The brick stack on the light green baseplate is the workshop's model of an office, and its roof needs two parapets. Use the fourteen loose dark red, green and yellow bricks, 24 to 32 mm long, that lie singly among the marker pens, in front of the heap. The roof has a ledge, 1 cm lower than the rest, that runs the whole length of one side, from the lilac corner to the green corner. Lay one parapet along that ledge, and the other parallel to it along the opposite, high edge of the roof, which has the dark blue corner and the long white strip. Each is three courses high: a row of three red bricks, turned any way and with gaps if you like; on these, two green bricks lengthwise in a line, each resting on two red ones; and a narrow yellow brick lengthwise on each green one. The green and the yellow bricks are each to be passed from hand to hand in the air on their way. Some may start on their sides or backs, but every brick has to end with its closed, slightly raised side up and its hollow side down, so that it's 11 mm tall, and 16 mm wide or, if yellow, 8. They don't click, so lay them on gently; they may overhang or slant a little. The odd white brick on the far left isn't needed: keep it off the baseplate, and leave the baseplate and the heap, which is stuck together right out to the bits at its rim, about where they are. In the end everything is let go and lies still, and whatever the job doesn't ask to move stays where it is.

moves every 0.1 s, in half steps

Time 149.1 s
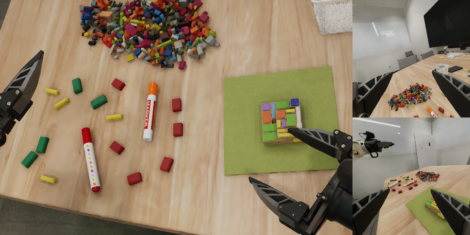C559 R488651305420507560560518578089e498633202 L413601336557501582579525444090e358620209

R498492502502492498500 L501510506493502505500
R497482505501486496500 L503522510483504511500
R494464513505474491500e575494527 L505542521471508523500
R490452516506462489500e598488544 L508560529461512534500
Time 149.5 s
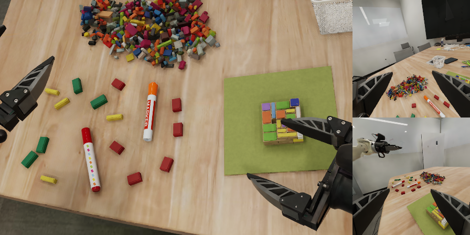C559 R487646306413509548549514586089e508631207 L414609339559523578574523437090e353617218

R489442520509450482460 L507568535457516547460
R484436525511444480460 L510572539453522554460
R484438529514440474460 L506572540456526559460
R482446529514438470474e641376630 L502570538463528564474
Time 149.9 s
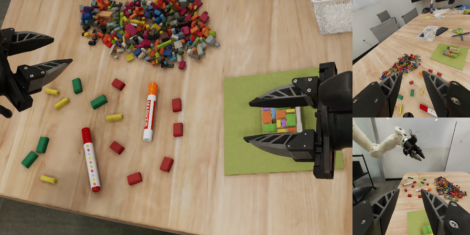C559 R483633311403520511511501599040e533619226 L416625345552567553552525418040e344602247

R485454535515442465487 L499568536470532567487
R486460539518442461500 L501568534474536567500
R483470545520444461500e517316653 L501564532478540566500
R482482553524444456500e471292658 L504564530482544565500
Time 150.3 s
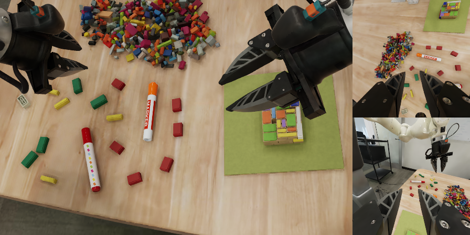C559 R477626317410538480474490596032e543591252 L416639351523593527513525404032e353587273

R485508561530442447500e422296653 L503562532488548565500
R488526569539440437500e376310642 L502564528489550562500
R499552571546444432500e367354611 L502566526493550562500
R505566570552448429500e373396580 L502566524495552559500e598472548
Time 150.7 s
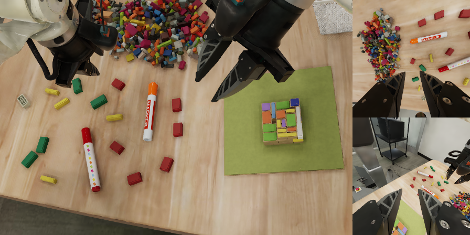C559 R471633325436569465440484578032e529568272 L416653357487597520467514407032e371581287

R501562546542462445500e415442541 L503566518496550553500e586480535
R490560514525476466500 L495558521499546549500
R491546497511486482500 L496548511499530531500
R487528492505492493500 L498538502500514516500
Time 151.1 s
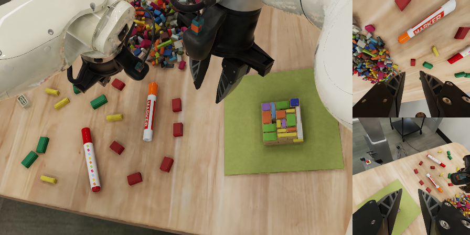C559 R469643329459586470425487564032e518562277 L416664360467591525441501419032e385580291

R495514497 L496520501501506506500
R500504498 L502508498
Le505492503
hold
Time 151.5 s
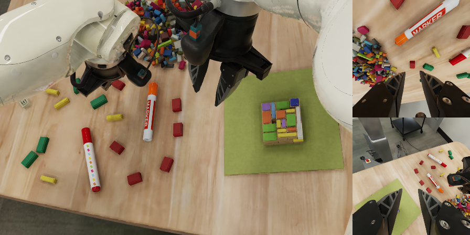C559 R468644329460586470424487564032e518562277 L416666360466591525440500420032e385581291

L498498502
hold
hold
hold
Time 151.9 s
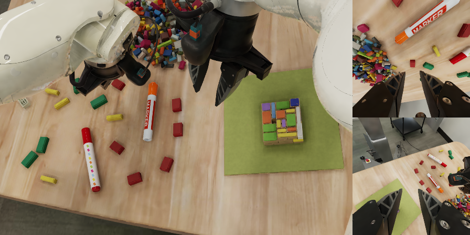C559 R468644329460586470424487564032e518562277 L416666360466590526440500420032e386581291

L500516500
L500528502
L498540498
L498544498498502502500
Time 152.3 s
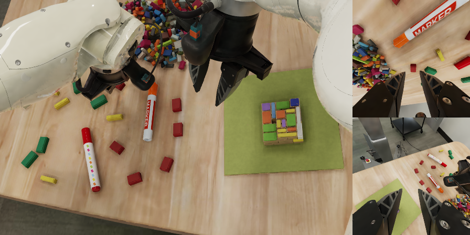C559 R469644329460586470424487564032e518562277 L416671361466590526439500420032e388583291

L498538498
L498532498
L498522500
Re494488501 L498518498
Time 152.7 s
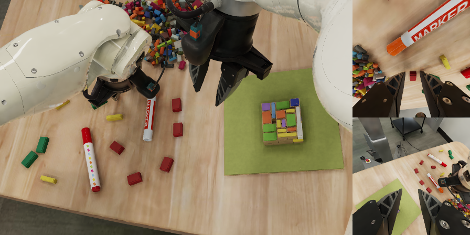C559 R469644329459586470424487564032e518562277 L416677360465590526439499421032e390586290

Re494488501 L500510500500502500478
L500504498500502500478
L498500500500500500488
hold
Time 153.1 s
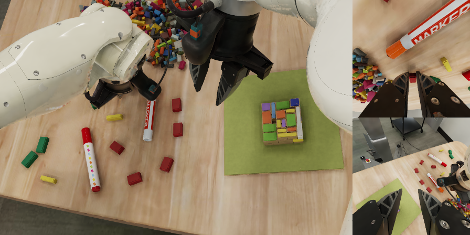C559 R469644329460587470424487564032e518560277 L417678360466590526438500421015e390587290

L496500501
hold
R496498503502500502500 L498488500500500500506
R494496503504500501500 L498476500
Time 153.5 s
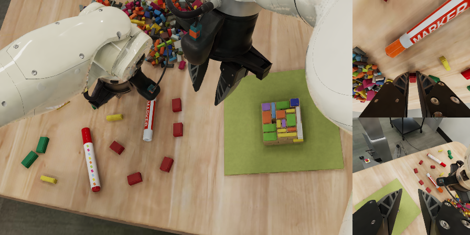C559 R468644329459587471424486564032e518560277 L416676360466590526438499421015e389585290

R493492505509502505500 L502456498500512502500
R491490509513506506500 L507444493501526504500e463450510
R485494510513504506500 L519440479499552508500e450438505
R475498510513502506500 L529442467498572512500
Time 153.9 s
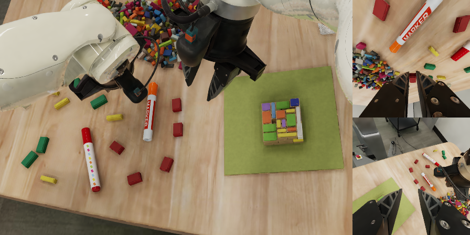C559 R465643331455587480427477564032e521557276 L419666357470589534420496441015e381576291

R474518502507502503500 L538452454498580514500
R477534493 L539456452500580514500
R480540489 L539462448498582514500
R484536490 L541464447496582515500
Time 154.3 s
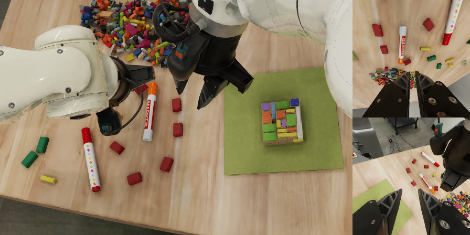C559 R460648331454587482427475564032e520559277 L427657348486587547401485497011e371567290

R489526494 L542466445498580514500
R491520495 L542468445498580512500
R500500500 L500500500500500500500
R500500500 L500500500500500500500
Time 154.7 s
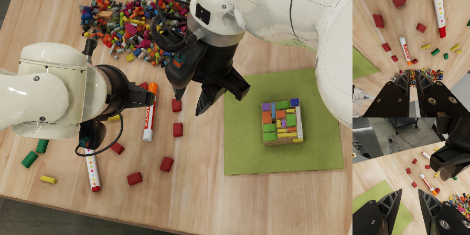C559 R459651330454587481427475564032e519560277 L432653342496587549406481527011e367561288

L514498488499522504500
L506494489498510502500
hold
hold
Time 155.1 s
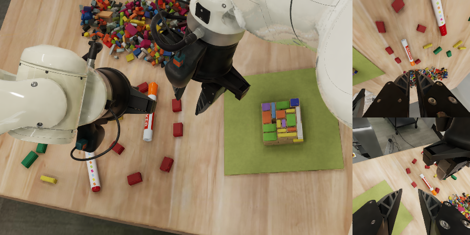C559 R459651330454587481427475564032e519560277 L434653341499587549408480533011e366561288

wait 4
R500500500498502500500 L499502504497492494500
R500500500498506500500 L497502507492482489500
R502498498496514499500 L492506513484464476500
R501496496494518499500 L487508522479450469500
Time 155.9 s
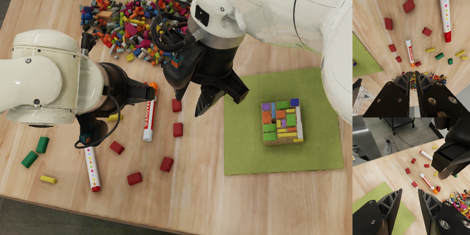C559 R459651330453587483432477570032e520560277 L433654342501591541402493517011e365562287

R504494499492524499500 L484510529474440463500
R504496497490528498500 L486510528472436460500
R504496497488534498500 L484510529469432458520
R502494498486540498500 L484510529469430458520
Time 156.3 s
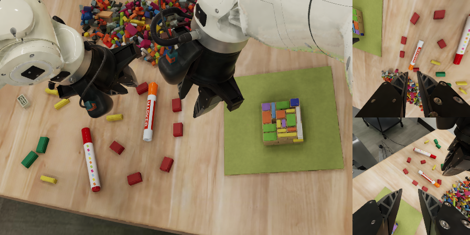C559 R460651329452586487450485585032e523559275 L431656346514597522407521469024e362567285

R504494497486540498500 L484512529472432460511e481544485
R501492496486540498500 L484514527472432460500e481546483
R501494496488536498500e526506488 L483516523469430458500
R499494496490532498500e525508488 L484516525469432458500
